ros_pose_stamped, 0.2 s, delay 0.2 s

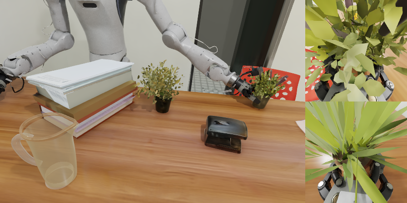R 486 -370 48, 96 -1 -29, -1 -100 -1, 90. L 182 881 47, 47 83 -29, 87 -49 0, 92. Camera 1110 466 498, -86 -12 -50, -16 99 4
right_pose: {position: {x: 0.4857, y: -0.3696, z: 0.0481}, orientation: {x: 0.803, y: -0.007, z: 0.596, w: 0.001}}
right_gripper: {position: 0.0903}
left_pose: {position: {x: 0.1817, y: 0.8808, z: 0.0468}, orientation: {x: -0.693, y: -0.405, z: -0.515, w: 0.299}}
left_gripper: {position: 0.0918}

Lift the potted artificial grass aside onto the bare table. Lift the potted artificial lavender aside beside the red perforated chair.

right_pose: {position: {x: 0.4866, y: -0.3696, z: 0.0486}, orientation: {x: 0.803, y: -0.005, z: 0.596, w: 0.002}}
right_gripper: {position: 0.1109}
left_pose: {position: {x: 0.1821, y: 0.8798, z: 0.0459}, orientation: {x: -0.694, y: -0.404, z: -0.516, w: 0.299}}
left_gripper: {position: 0.1111}
